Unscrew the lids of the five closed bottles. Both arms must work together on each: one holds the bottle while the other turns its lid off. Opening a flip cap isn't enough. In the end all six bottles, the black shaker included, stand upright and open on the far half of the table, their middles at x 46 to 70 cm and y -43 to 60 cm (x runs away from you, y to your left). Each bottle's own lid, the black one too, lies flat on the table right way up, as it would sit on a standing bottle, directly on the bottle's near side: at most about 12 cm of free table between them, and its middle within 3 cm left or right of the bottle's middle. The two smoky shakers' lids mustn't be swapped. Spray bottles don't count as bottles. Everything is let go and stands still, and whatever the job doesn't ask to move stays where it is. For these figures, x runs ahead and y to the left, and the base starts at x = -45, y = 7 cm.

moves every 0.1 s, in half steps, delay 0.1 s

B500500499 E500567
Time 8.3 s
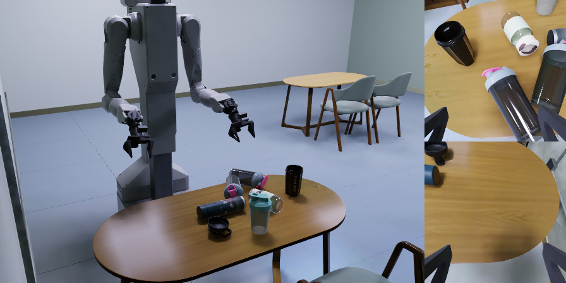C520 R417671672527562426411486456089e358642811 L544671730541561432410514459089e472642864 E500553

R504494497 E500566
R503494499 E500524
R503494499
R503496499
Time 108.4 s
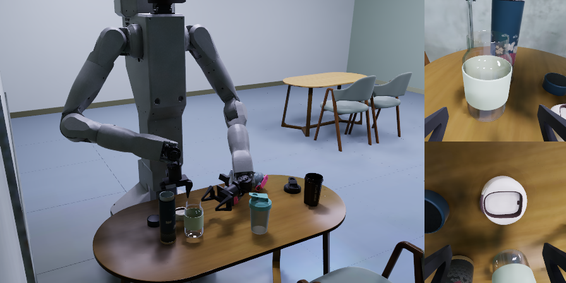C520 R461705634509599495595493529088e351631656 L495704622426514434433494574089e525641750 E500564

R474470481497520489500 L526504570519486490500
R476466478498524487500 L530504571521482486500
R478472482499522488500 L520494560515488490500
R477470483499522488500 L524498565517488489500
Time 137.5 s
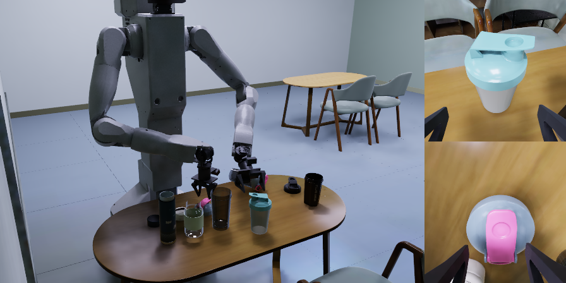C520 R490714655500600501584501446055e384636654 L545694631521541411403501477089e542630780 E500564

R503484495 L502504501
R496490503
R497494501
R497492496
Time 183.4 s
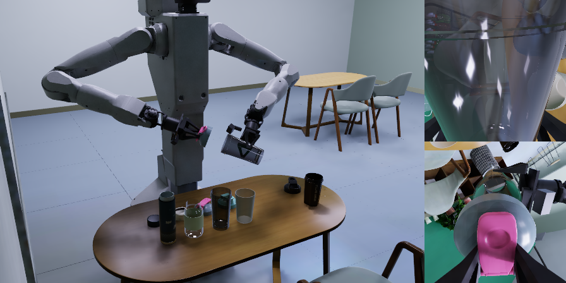C520 R486634646595531493522451585032e331590672 L534654642475555420478577560078e597601779 E500564

R494500499 L518504496
L515504497
L514504499
L514506499
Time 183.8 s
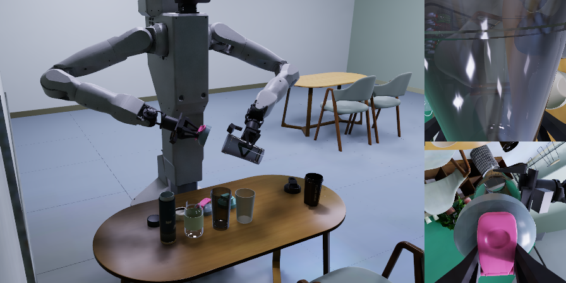C520 R485633646595531493522452585032e330588672 L534654641475555420478577560078e598600779 E500564

L514506499
L512504499
L509502500
L504502500
L503504499
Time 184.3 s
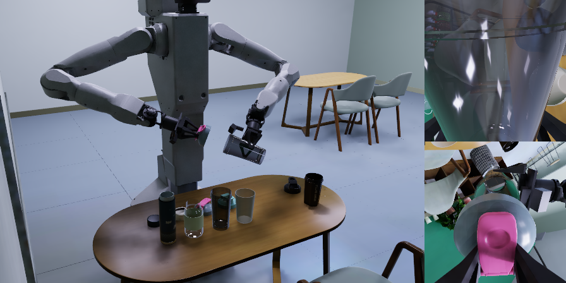C520 R485633646595531493522451585032e330588672 L536654641476555420478577560078e598600780 E500564

L500504500
hold
hold
L500504500
L500504500
L500504500
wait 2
L503510499498498504490
L504516500499496506490
L511530501497490514490
L512546507496484520490
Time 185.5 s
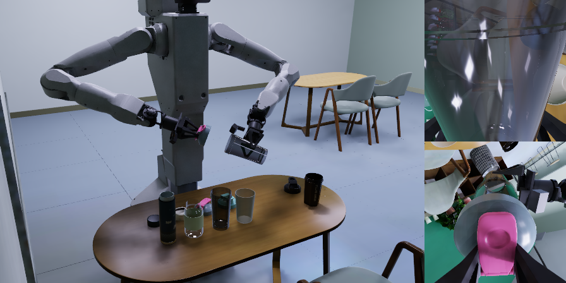C520 R485633646595531493522451585032e330588672 L538654640477552418475578557078e597601780 E500564

L517564511497480528490
L514570512494482533490
L516570508493482535490
L518572509494482533490
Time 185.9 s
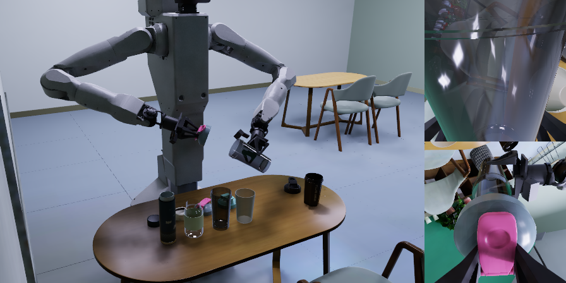C520 R485633646595531493522451585032e330588672 L543663641479543412452574548078e594606784 E500564

L516570508493482535490
L514568508492484536490
L514568508492486536490
L514566508492486536490
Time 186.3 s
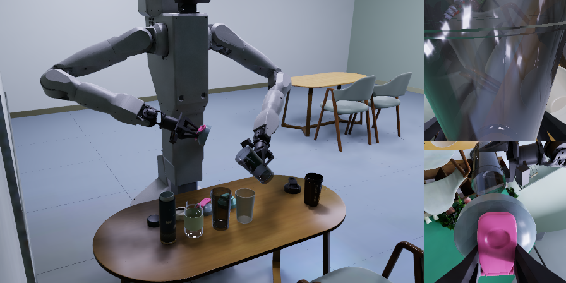C520 R485633646595531493522451585032e330588672 L548675641481533407430562536078e588613787 E500564

L517566507492486536490e457550509
L517566507490488536490e453552507
L512570507489490537490
L510572510491490538490
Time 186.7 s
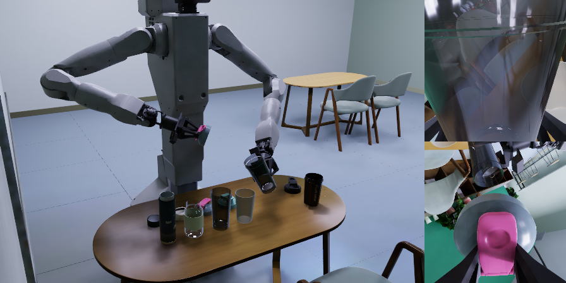C520 R485633646595531493522451585032e330588672 L554685641484520403413544524078e580621788 E500564

L511568508491492538490
L516562504489494537490
L516562504489496537490
L518560500489494537490
